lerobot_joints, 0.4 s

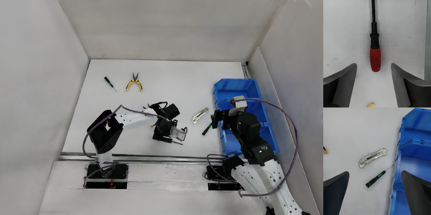R joints 21 28 42 -36 8 3, 219 -244 244, 91 20 -36, 21 -98 0, 89. L joints -55 103 70 -49 12 52, 187 32 51, -9 -23 -97, -96 29 2, 61. Camera -165 34 972, 50 0 -87, 1 -100 1
{"right_j1.pos": 21.2, "right_j2.pos": 28.2, "right_j3.pos": 41.7, "right_j4.pos": -35.6, "right_j5.pos": 7.9, "right_j6.pos": 2.9, "right_grip.pos": 100, "left_j1.pos": -54.7, "left_j2.pos": 102.6, "left_j3.pos": 69.5, "left_j4.pos": -49.1, "left_j5.pos": 11.6, "left_j6.pos": 51.6, "left_grip.pos": 68}

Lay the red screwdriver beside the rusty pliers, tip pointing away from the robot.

{"right_j1.pos": 21.2, "right_j2.pos": 28.2, "right_j3.pos": 41.7, "right_j4.pos": -35.6, "right_j5.pos": 7.9, "right_j6.pos": 2.9, "right_grip.pos": 100, "left_j1.pos": -54.8, "left_j2.pos": 104.1, "left_j3.pos": 66.8, "left_j4.pos": -44.9, "left_j5.pos": 11.6, "left_j6.pos": 50.9, "left_grip.pos": 68}
